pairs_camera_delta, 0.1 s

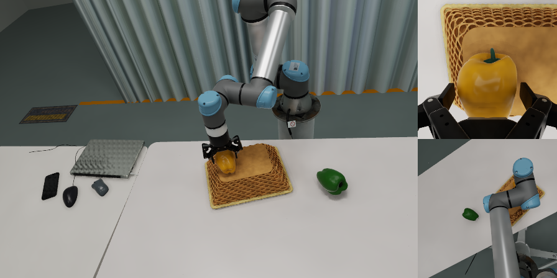R 64 82 1197, 21 68 70, 97 -23 -7, 88. Camera 1039, -20 -69 -70

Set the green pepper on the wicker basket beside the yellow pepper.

position x=+1 y=-26 z=-30 rotation rx=-0.2 ry=+0.0 rz=+0.1 grip=+1
